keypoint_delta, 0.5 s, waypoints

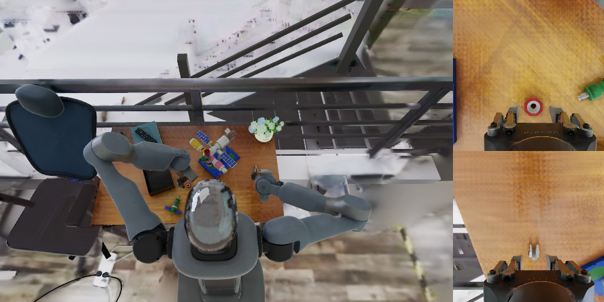R 168 1314 582, 0 82 57, -100 0 -1, 38. L -212 1343 527, -1 100 0, -70 -1 -72, 49. Camera 1370, 0 88 48, 100 0 0

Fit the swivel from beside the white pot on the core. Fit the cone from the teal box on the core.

R497537529505501500496502499 L500502499498500500506498505
